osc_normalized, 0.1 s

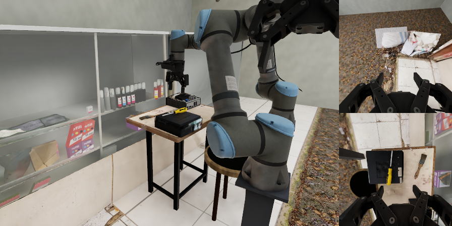R 529 13 188, 2 2 -100, 98 -21 2, 88. L -34 685 427, 3 49 -87, 100 -7 -1, 87. Camera -31 1000 469, 49 -80 -34, -85 -52 0

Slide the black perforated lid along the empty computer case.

[0.006, 0.011, -0.010, -0.003, 0.007, 0.008, -1.00, -0.019, -0.004, 0.003, 0.000, -0.001, 0.014, -0.99]
